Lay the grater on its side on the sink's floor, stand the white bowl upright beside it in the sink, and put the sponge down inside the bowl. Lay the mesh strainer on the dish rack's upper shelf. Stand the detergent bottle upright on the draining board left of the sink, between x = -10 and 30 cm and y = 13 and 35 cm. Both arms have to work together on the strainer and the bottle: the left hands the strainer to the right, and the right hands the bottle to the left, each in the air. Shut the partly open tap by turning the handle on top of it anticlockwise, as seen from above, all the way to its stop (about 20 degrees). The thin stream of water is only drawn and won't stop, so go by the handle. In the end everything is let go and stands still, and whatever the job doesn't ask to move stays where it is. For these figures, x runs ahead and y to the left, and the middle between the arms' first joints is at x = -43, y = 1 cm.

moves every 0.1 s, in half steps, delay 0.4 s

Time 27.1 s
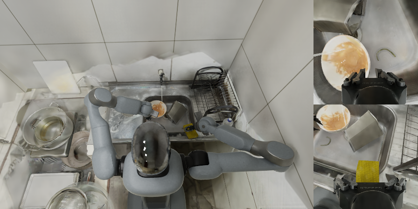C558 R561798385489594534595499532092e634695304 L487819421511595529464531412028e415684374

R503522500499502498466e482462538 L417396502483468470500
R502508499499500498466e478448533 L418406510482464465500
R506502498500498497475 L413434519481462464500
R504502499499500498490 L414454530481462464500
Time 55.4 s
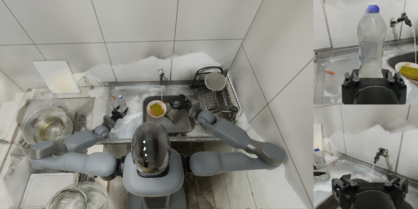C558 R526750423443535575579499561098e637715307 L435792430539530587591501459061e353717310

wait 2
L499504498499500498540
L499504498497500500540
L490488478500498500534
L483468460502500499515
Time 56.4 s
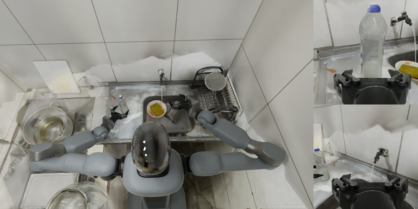C558 R526750423443535575579499561098e637715307 L432791425538531587591500460101e353716301

L498472476e508482463
L504488492e502488496
L506494501
L504496502
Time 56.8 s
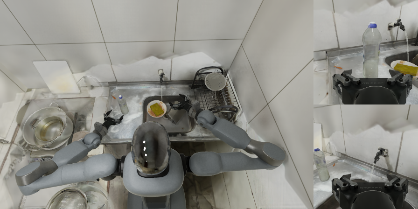C558 R526750423443535575579499561098e637715307 L425781410539531587591500459101e354712279

L504496502
L503496500
L503496500
hold
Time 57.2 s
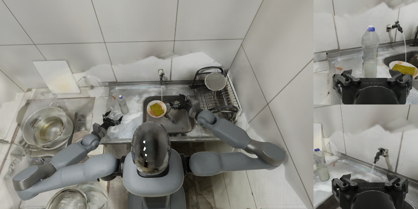C558 R526750423443535575579499561098e637715307 L426780409539531587591500459101e355710276

hold
hold
hold
hold
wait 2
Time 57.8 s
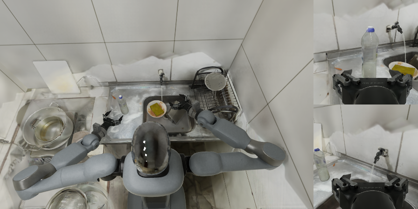C558 R526750423443535575579499561098e637715307 L426779409539531587591500459101e355710276

hold
hold
hold
hold
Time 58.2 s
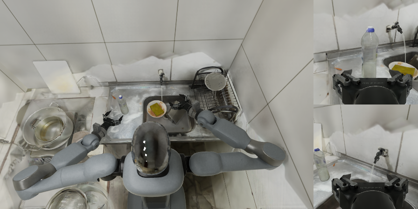C558 R526750423443535575579499561098e637715307 L426779409539531587591500459101e355710276

hold
hold
hold
hold
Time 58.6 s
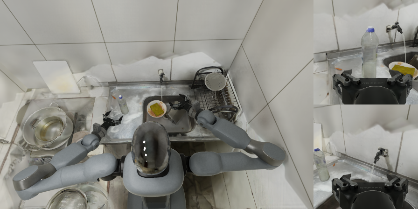C558 R526750423443535575579499561098e637715307 L426779409539531587591500459101e355710276

done
